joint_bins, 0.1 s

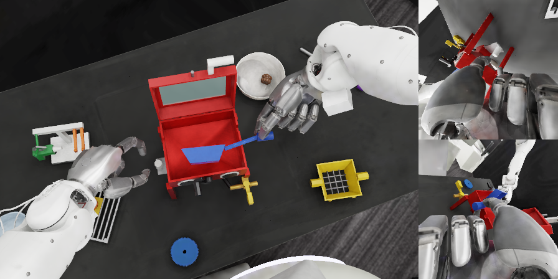R joints 108 -31 -63 72 23 47 -21, 427 -137 190, -59 78 -22, -20 13 97, 14, tips -48 -84 195, -43 -102 194, -24 -75 100, -4 -78 94, 14 -85 84. L joints 96 -49 -44 92 -64 -15 8, 485 101 114, -5 -62 -78, 99 -11 3, 30, tips -47 77 197, -46 116 198, -22 76 100, -2 78 94, 15 87 84. Camera 225 53 964, 29 -11 -95, -37 -93 0

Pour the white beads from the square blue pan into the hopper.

140 123 127 143 118 116 133 0 128 128 128 128 128 128 128 128 128 128 128 128 128 128 128 128 128 128 128 128 128 128 85 128 128 128 128 128 128 128 128 128 128 128 128 128 128 128
